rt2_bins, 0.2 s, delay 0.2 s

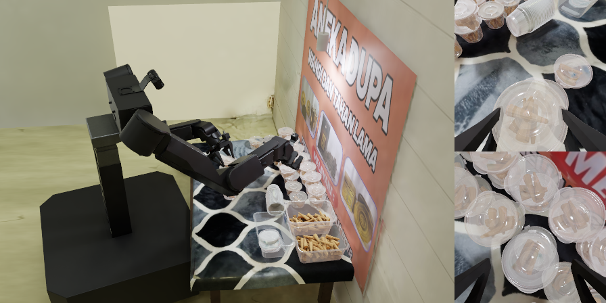R 632 -68 112, 43 26 -86, 51 -86 0, 93. L 400 64 100, 34 -69 -64, -90 -44 0, 63. Camera -199 -1445 1264, 30 77 -56, 93 -37 0

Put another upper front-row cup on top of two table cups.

0 127 128 122 128 128 128 14 126 128 123 128 128 128 102
